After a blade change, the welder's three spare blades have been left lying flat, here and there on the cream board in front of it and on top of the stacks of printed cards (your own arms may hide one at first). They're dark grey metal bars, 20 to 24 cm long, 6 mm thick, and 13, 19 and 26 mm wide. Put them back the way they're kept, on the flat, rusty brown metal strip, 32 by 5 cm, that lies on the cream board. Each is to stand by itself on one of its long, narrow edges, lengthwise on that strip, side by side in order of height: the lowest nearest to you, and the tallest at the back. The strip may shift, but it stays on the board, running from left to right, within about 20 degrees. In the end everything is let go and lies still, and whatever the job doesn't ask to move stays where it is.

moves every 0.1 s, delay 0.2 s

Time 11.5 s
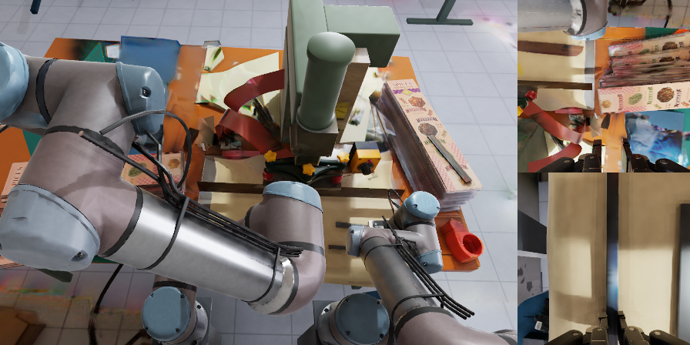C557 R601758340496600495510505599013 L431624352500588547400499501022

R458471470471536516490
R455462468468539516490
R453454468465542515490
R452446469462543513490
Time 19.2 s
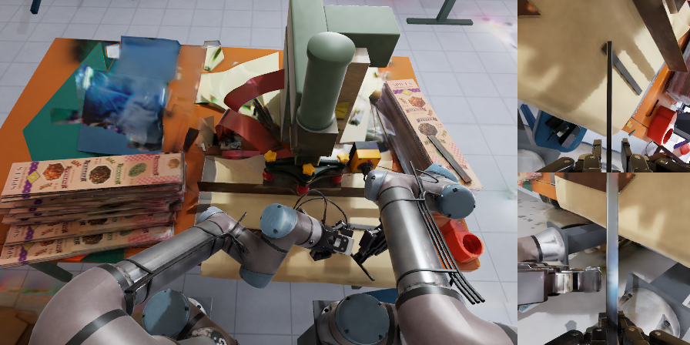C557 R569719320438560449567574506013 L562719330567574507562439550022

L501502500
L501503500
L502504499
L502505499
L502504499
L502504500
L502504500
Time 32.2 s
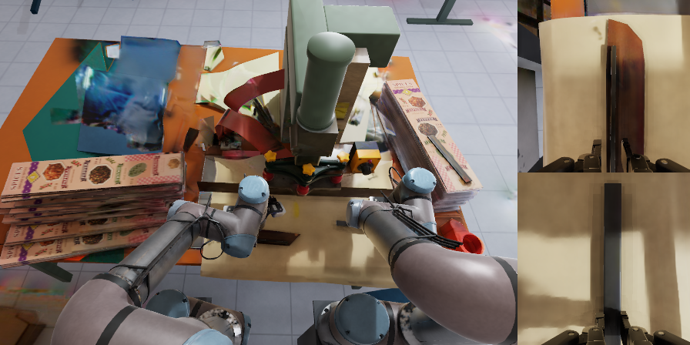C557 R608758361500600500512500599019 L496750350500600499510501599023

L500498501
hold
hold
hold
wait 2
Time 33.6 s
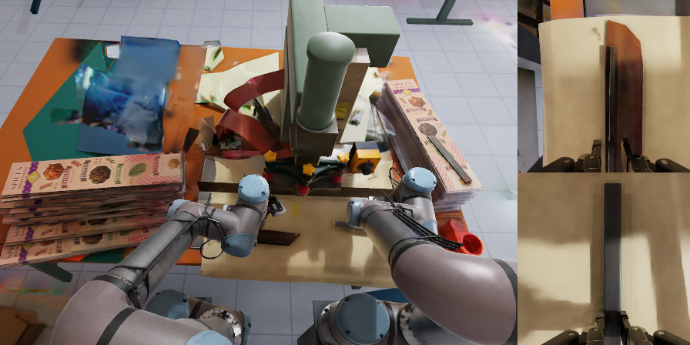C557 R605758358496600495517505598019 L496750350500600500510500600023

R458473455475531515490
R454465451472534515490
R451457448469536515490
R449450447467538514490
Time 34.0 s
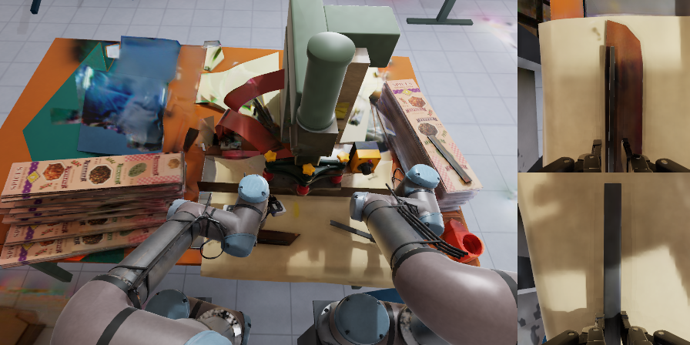C557 R597754349483597481535525590019 L496750350500600500510500600023

R449444448465538513490
R450440451464537511490
R452437454464535509490
R456437459465533508490
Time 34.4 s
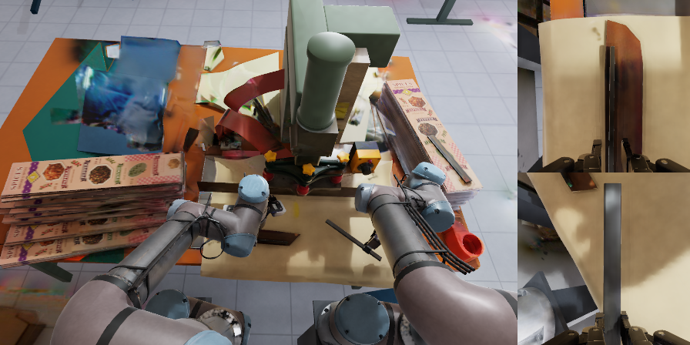C557 R587745337466587465553548569019 L496750350500600500510500600023

R461440465467529506490
R467446471471525505490
R473455478476520503490
R481466485483515502490
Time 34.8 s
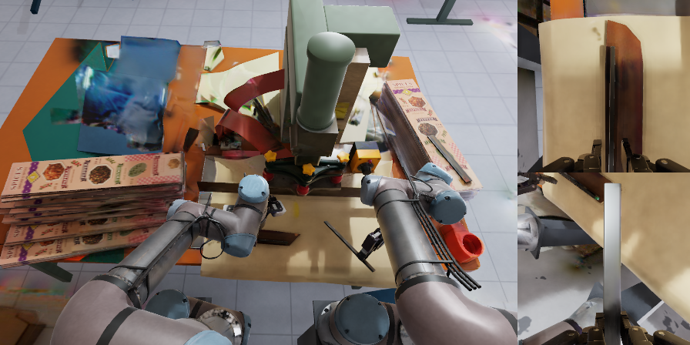C557 R575729325447570452565570530019 L496750350500600500510500600023

R488478491489510501490
R493487495494506501490
R497493498497503500490
R498496499
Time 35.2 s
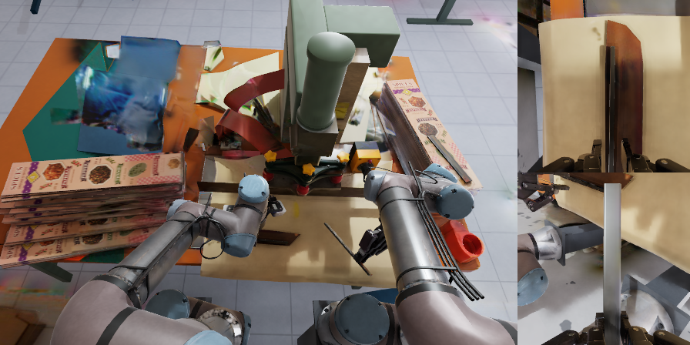C557 R570720320439561449567574509019 L496750350500600500510500600023

R499498500
hold
hold
hold
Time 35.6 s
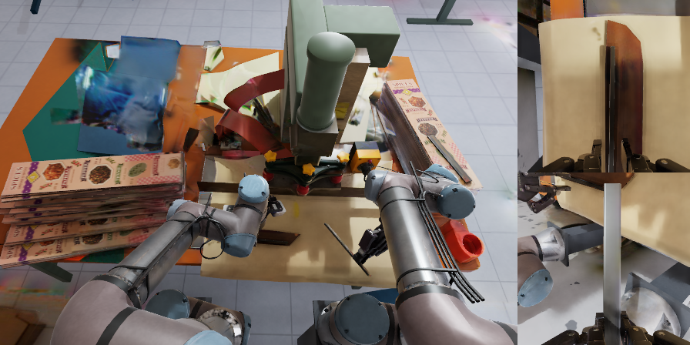C557 R569719320438560449567574506019 L496750350500600500510500600023

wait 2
L510498501502503498500
L536492502505512491500
L573481500511524480500
L612465492517538470500
L598467491515533473500
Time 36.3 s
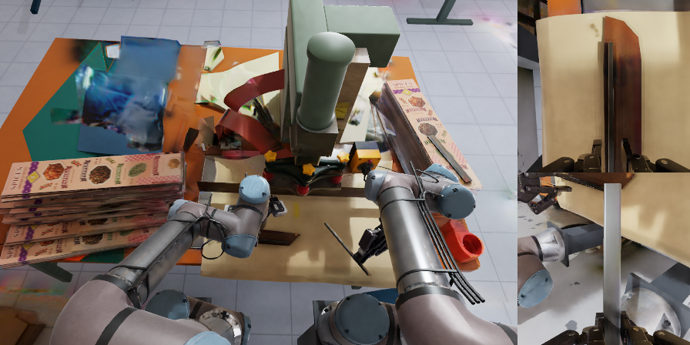C557 R569718320438560449567574506019 L499749350503600501513498599023

L618452476518542467500
L627438458521548463500
L603447462517540470500
L604438447519543468500
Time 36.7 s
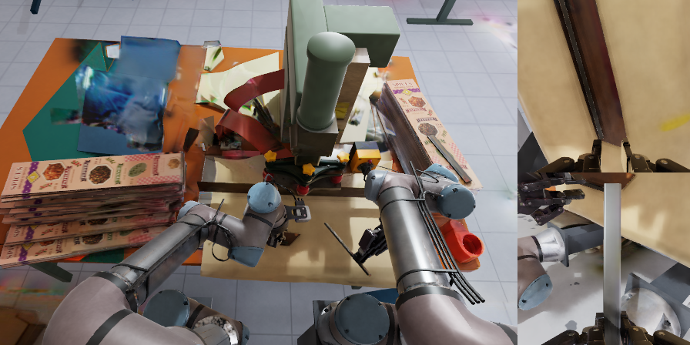C557 R569718320438560449567574506019 L524741349528596510539479590023

L591437440518541470500
L575444444516535474500
L552459457512526481500
L531473472507516488500
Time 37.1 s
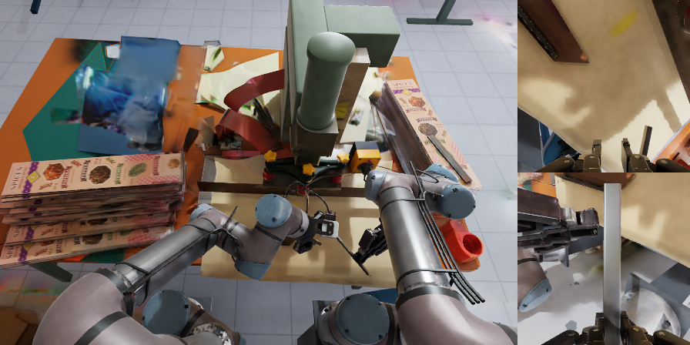C557 R569718320438560449567574506019 L550727339555583510558453566023

L516485485504509494500
L508492493502504497500
L504496497
L502498499
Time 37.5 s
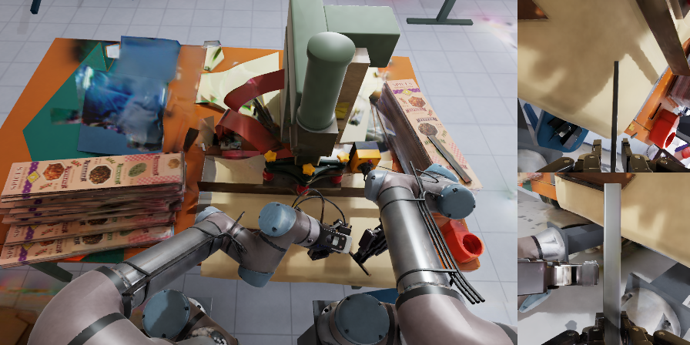C557 R569719320438560449567574506019 L560720331566575506562441552023

L501499500
hold
hold
hold
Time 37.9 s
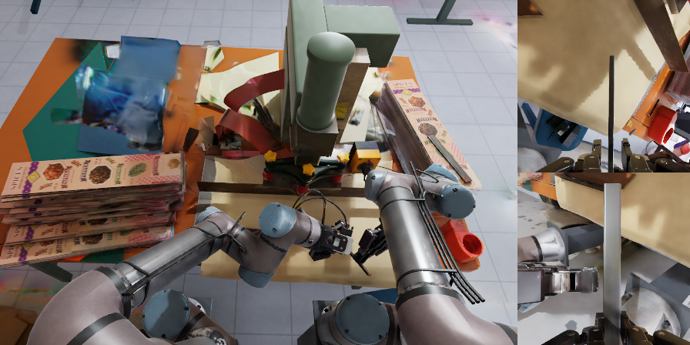C557 R569719320438560449567574506019 L561719330567574506562440551023

L501501500
L501502500
L502503500
L502503500
L503504500
L503504500
L502503500
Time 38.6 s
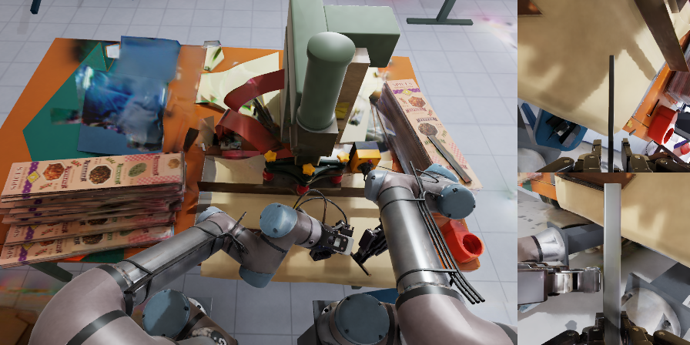C557 R569719320438560449567574506019 L562719330567574506562440551023

L502503500
L502502500
L502503500
L502503500
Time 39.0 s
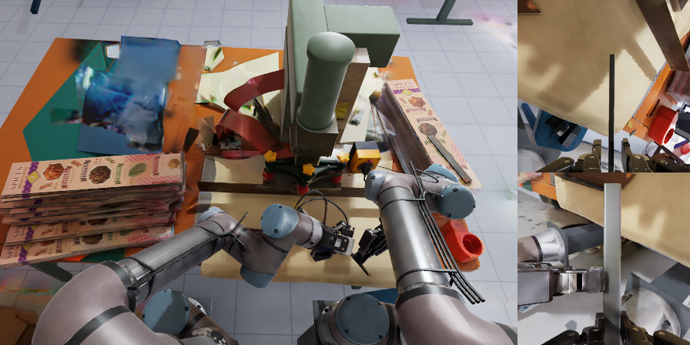C557 R569719320438560449567574506019 L562720330567574506562440551023

L502503500
L502503500
L502503500
L501502500500501500478
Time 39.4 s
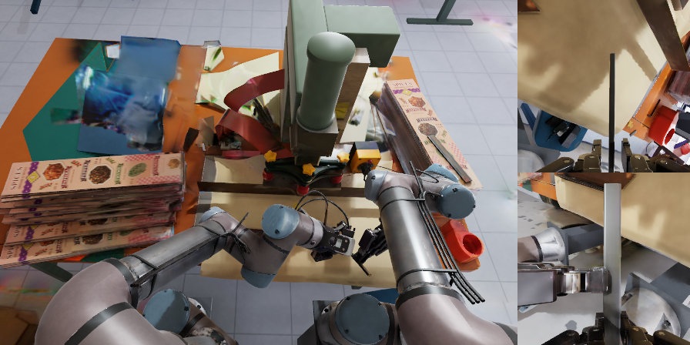C557 R569719320438560449567574506019 L563721330567574506562440551023

L501501500500501500478
L500500500500500500478
hold
L500500501500500500491
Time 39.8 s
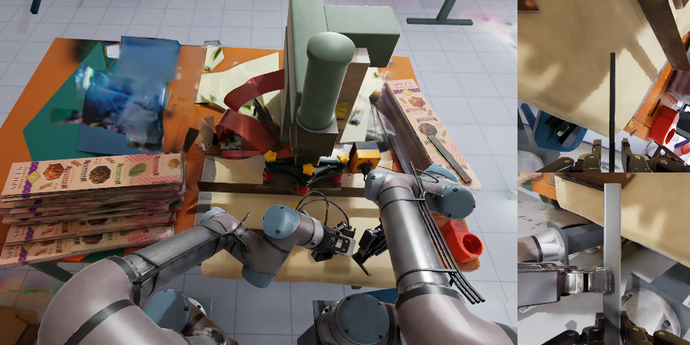C557 R569719320438560449567574506019 L563721330567574506562440550023

L500500501500500500495
L500500501500500500495
L500500501500500500495
R501500500500500500529
R501500500500500500529
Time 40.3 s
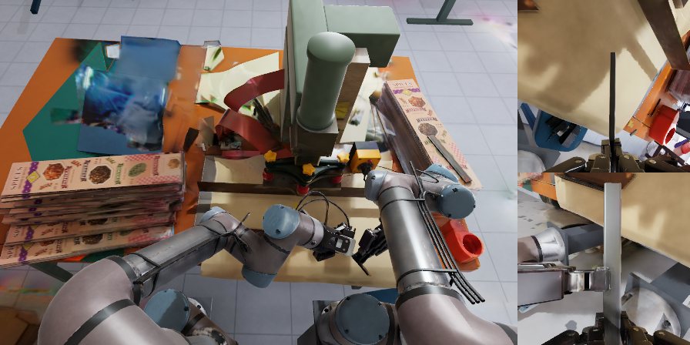C557 R569719320438560449567574506019 L563721330567574506562440550006

R502498501500500500529
R504496503500500500529
R507493506500500500523
R510490508500500500507
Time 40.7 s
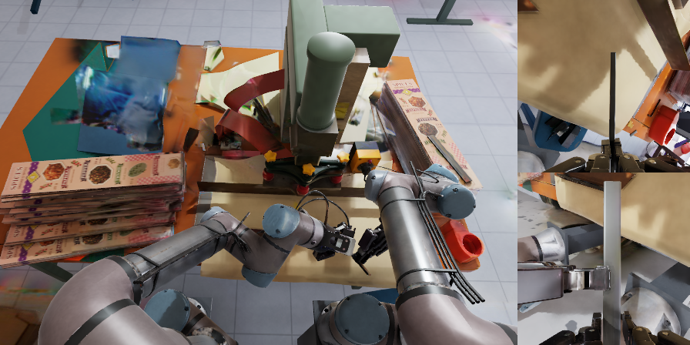C557 R569718320438560449567574506033 L563721330567574506562440550006

R513489510
R514487511
R511490509
R508493506
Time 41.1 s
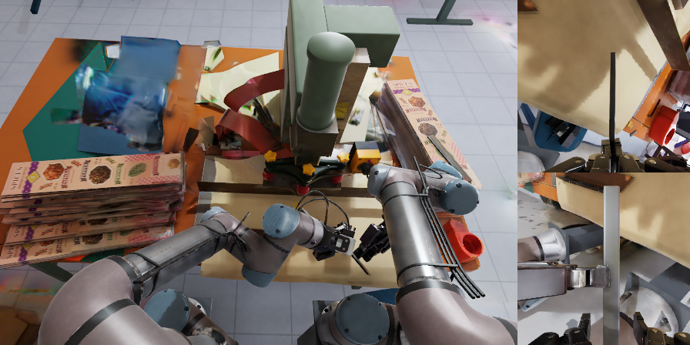C557 R571716321438560449567574506048 L563721330567574506562440550006

R504496504
R502498502
R501499501
hold
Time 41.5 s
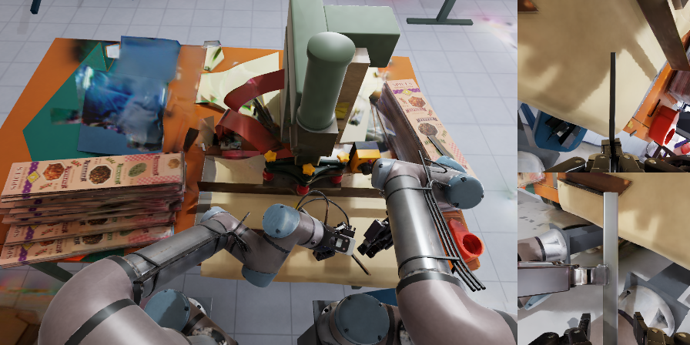C557 R573715323438560449567574506048 L563721330567574506562440550006

hold
L493506507499496503495
L474521527495486510495
L444541552488472520495
L407560573482458530495
L417552562484463527495
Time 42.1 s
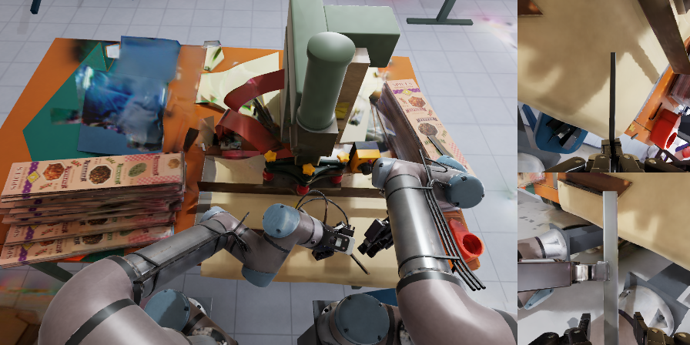C557 R573714323438560449567574506048 L561723332565576507562442554006

L390557562481455533495
L415541542486467525495
L392543539483461530495
L378541530482458532495
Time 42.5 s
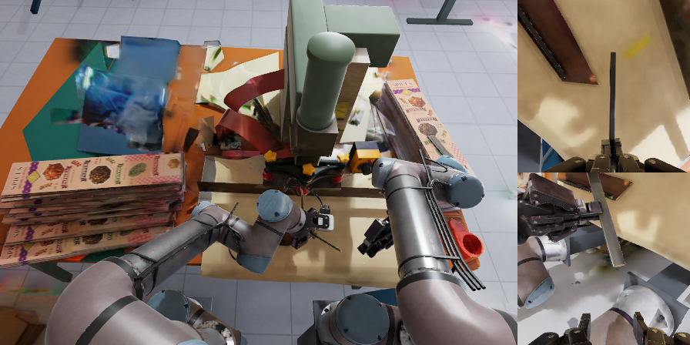C557 R573714323438560449567574506048 L543735346545588512553463576006

L399531521485466526495
L400526513486467526495
L420517506489474521495
L443511503492482515495
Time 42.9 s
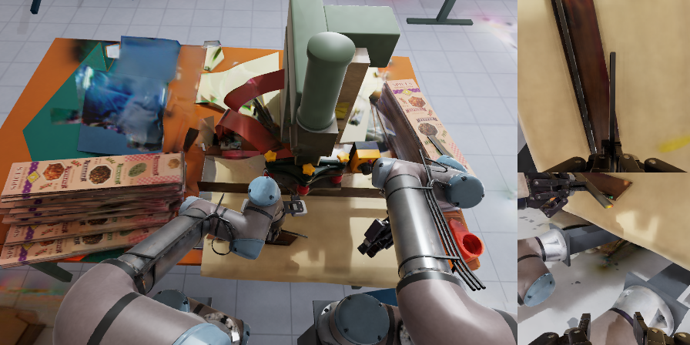C557 R573714323438560449567574506048 L514746354516598507528488595006

L464506501495489510495
L480503500497494505495
L490501500499497502495
L495500501
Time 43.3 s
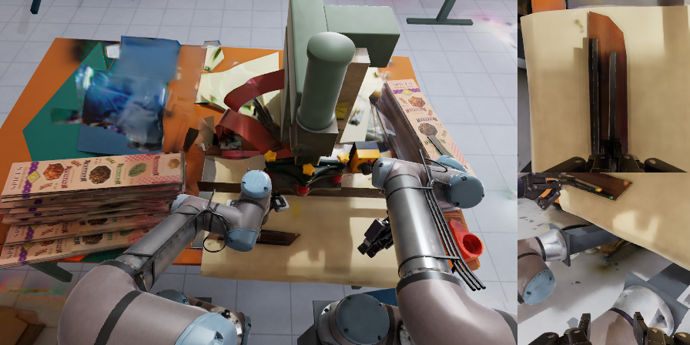C557 R573714323438560449567574506048 L499750355501600501512499599006

L498500501
hold
hold
hold
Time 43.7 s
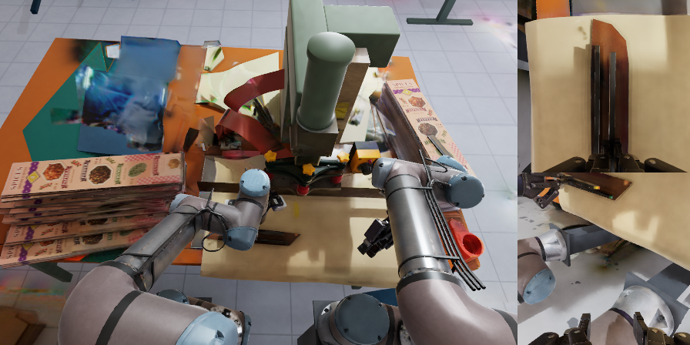C557 R573714323438560449567574506048 L497750355500600500510500599006

hold
R505501505502500499500
R518505518506499495500
R539509537512497490500
R564513561519496483500
R591514583525496476500
R579511570521497479500
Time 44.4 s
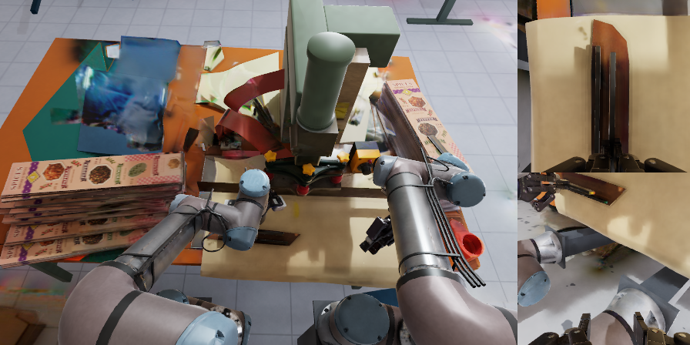C557 R577715327441564452569571510048 L497750355500600500510500599006

R598508582524498474500
R616502591526499470500
R596499574521499475500
R612493581522500471500
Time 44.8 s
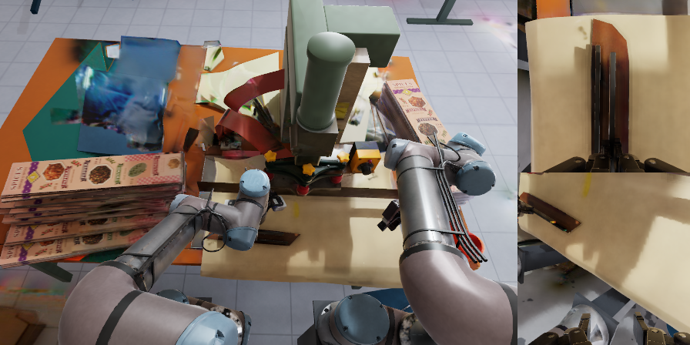C557 R596719346455582465580554525048 L497750355500600500510500599006

R621485580522502469500
R597486563517502475500
R601481561517503474500
R593479552515504477500
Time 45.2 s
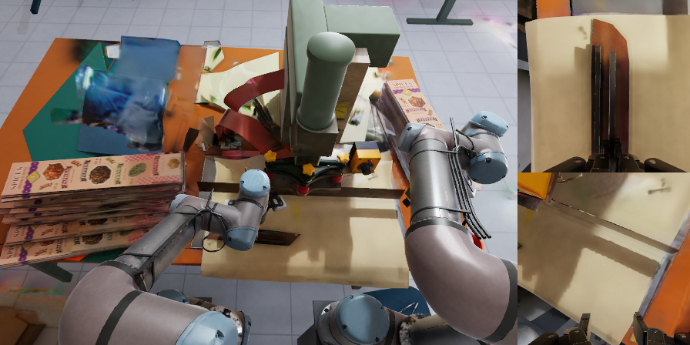C557 R622718367476595482590529533048 L497750355500600500510500599006

R578481541512504481500
R556486529509503486500
R535491517505502491500
R519495509503501495500
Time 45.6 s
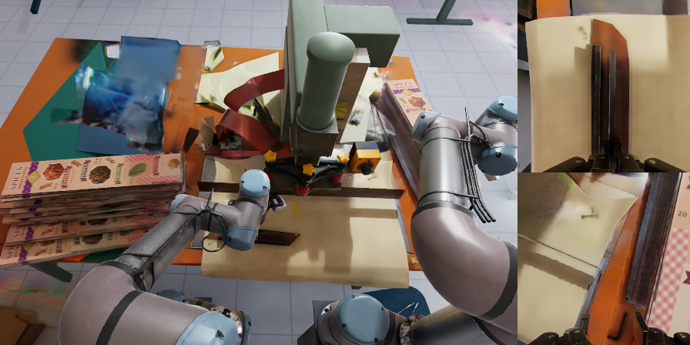C557 R643713380494600496594507533048 L497750355500600500510500599006

R510497504
R505499502
R503499501
hold
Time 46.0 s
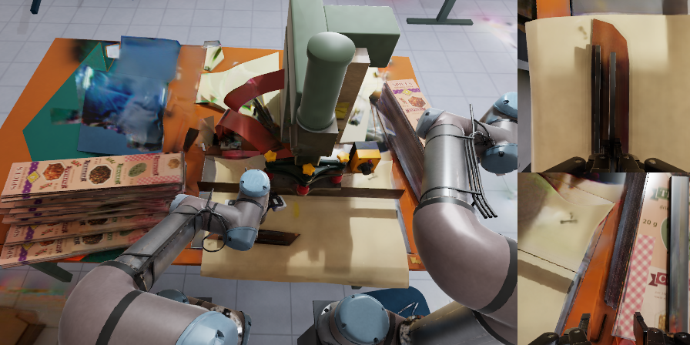C557 R649712384500600500595500532048 L497750355500600500510500599006

hold
hold
hold
hold
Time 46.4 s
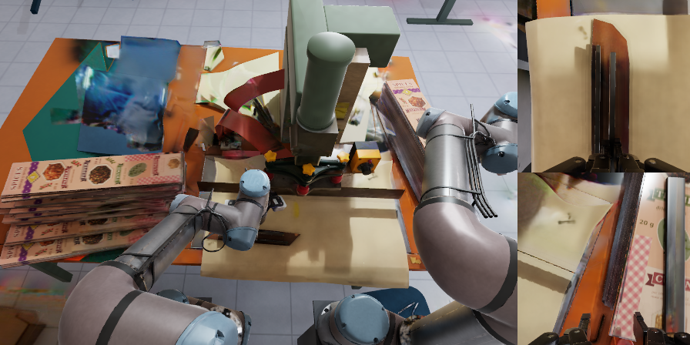C557 R650711384500600500595500532048 L497750355500600500510500599006

R512500504
R542502511
R572505515500501500500
R580506515500502500500
R565506511
R543505506
R524503503
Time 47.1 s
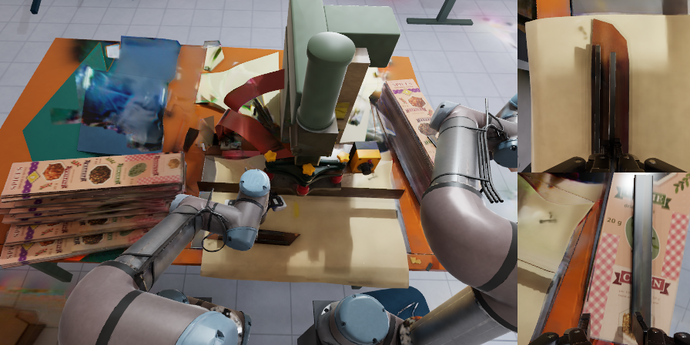C557 R663712387500600500595500531048 L497750355500600500510500599006

R511502501
R505501500
R502501500
hold
